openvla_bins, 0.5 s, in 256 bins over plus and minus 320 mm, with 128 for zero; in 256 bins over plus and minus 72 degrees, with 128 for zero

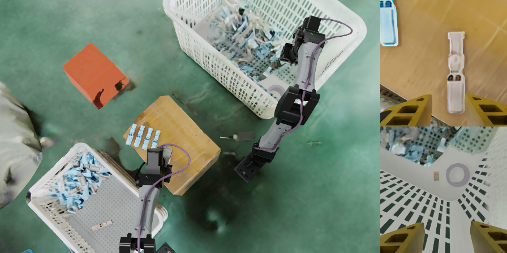R 415 -278 1164, 6 2 100, 97 25 -7, 41. L -115 168 1169, 9 -7 99, 97 25 -6, 30. Camera 1506, 0 -26 -97

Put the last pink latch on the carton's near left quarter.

128 128 128 128 128 128 112 92 158 118 128 112 65 133
